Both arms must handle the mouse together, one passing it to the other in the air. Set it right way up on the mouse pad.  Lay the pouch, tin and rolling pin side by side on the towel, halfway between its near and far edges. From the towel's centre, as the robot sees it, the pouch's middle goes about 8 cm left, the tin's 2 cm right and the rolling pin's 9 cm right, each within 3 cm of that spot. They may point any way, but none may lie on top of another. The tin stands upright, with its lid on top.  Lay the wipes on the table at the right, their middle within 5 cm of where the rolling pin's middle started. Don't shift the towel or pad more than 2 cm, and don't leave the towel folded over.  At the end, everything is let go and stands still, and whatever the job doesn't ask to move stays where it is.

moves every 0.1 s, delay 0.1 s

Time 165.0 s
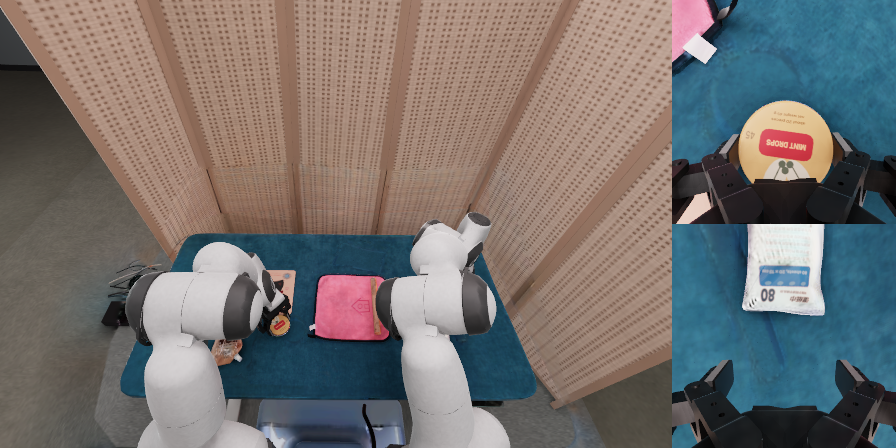C547 R612745411499600499404499526085e551631323 L456770373526594478435500424072e445619313

L500488500
L508474502
L516464504
L537468510
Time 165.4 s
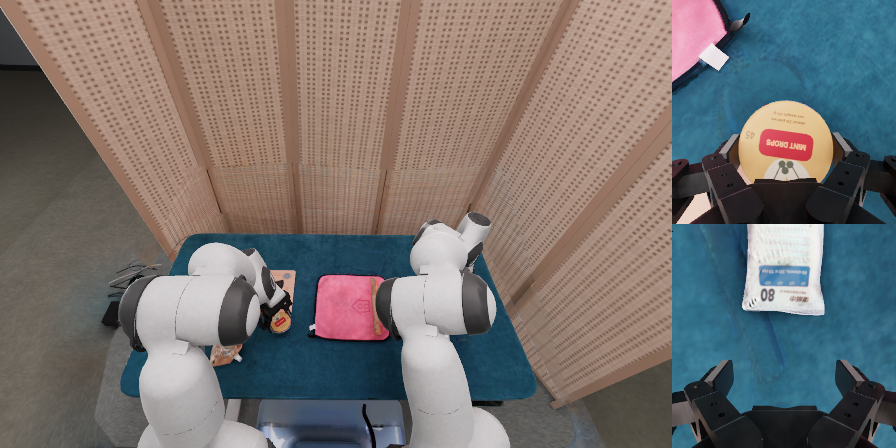C547 R612745411499600499404499526085e551631323 L459764374526594478435500424072e445617310

L551478515
L561490518
L560494519
L559498520
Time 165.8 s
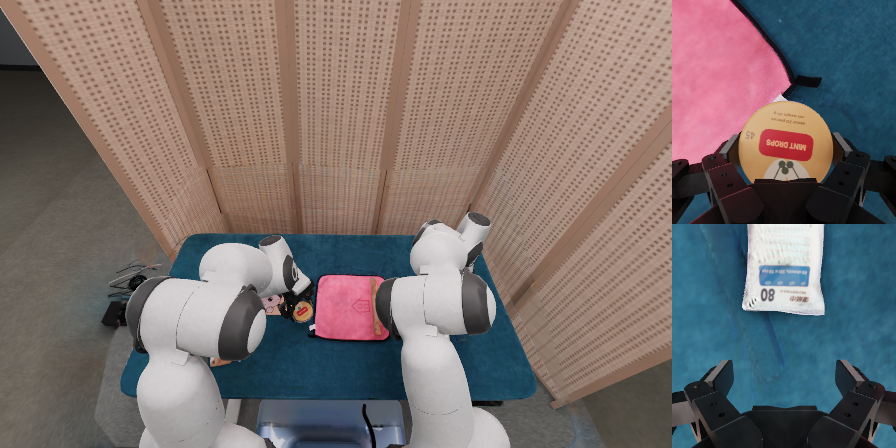C547 R612745411499600499404500526085e551631323 L481755380525594478435500424072e450616308

L560499520
L561501520
L560501520
L555505520
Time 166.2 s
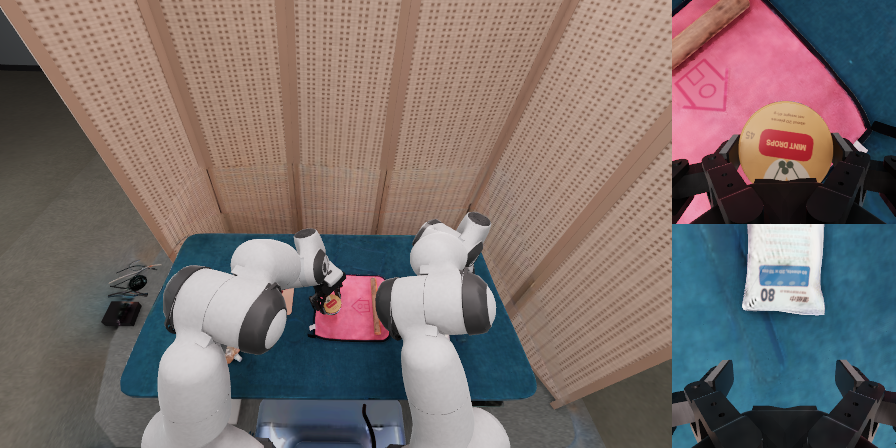C547 R612745411499600499404500526085e551631323 L507755388526594478435500424072e458622315

L552509519
L540515515
L531517512
L515518507
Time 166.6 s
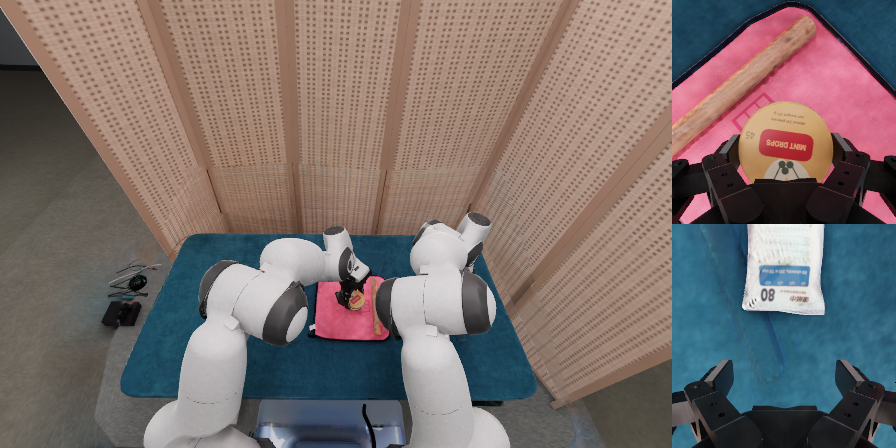C547 R612745411499600499404500526085e551631323 L527760395526594478435500424072e466631323

L508517505
L502514501
L501511501
L500506501
